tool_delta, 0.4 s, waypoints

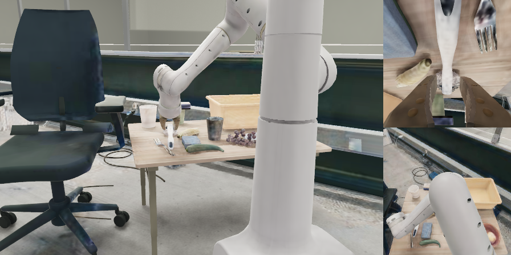R -90 347 1297, -4 82 57, -100 0 -8, 50. Camera 406, 0 26 97, 100 0 0

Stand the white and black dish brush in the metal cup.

R520501540500500500499
